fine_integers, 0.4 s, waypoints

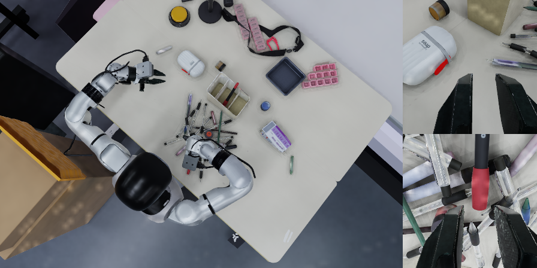R 198 -13 65, 8 3 -100, -40 92 0, 22. L 300 226 133, 55 -66 -51, -77 -64 1, 17. Camera 138 -98 1328, 8 8 -99, 63 -77 -1
19847,-1321,6494,-6187,29892,253,2212,30019,22585,13281,21854,-10149,12469,1695

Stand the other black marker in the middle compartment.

20025,-1252,2381,-6125,29930,266,2334,30031,22585,13279,21858,-10140,12471,1656
